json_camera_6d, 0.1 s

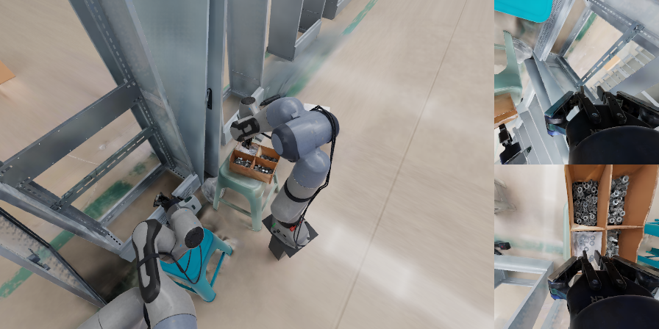R 9 -109 1357, 2 54 84, -39 78 -49, 25. L -356 135 1019, -55 -29 78, -78 -15 -60, 38. Camera 1208, 0 -54 -84
{"right": {"position": [0.009, -0.109, 1.357], "rotation": [0.921, 0.319, -0.223, -0.389, 0.779, -0.492], "gripper": 0.025}, "left": {"position": [-0.356, 0.135, 1.019], "rotation": [-0.295, 0.944, 0.145, -0.783, -0.152, -0.603], "gripper": 0.038}}

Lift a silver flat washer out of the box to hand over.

{"right": {"position": [0.005, -0.102, 1.376], "rotation": [0.923, 0.321, -0.211, -0.385, 0.774, -0.503], "gripper": 0.025}, "left": {"position": [-0.325, 0.115, 1.038], "rotation": [-0.430, 0.888, 0.161, -0.706, -0.220, -0.673], "gripper": 0.038}}
